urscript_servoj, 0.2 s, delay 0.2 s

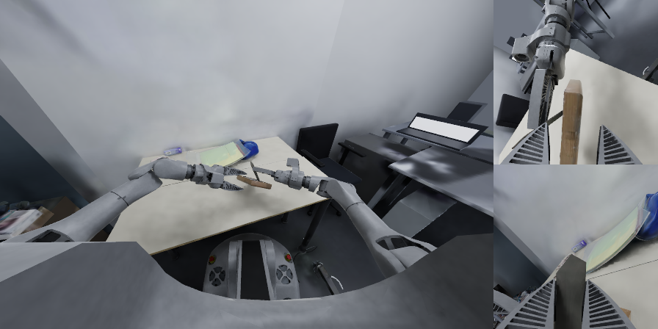R joints -72 -21 -6 -78 43 -36 49, 367 -39 149, 52 85 -11, 60 -45 -67, 37. L joints 70 49 24 -98 12 -27 -48, 280 39 148, 33 -80 -51, -61 23 -76, 66. Base. Camera -233 25 617, 81 -1 -59, -2 -100 -1
servoj([-1.2575, -0.3748, -0.1004, -1.3544, 0.7531, -0.6369, 0.8523]) # right
rq_move(177) # right
servoj([1.2254, 0.8520, 0.4184, -1.7045, 0.2091, -0.4736, -0.8400]) # left
rq_move(115) # left
set_base([0.000, 0.000, 0.0000])

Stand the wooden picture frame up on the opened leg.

rq_move(255) # right
servoj([1.1899, 0.7955, 0.4609, -1.6648, 0.2557, -0.4654, -0.8260]) # left
rq_move(114) # left
set_base([0.000, 0.000, 0.0004])
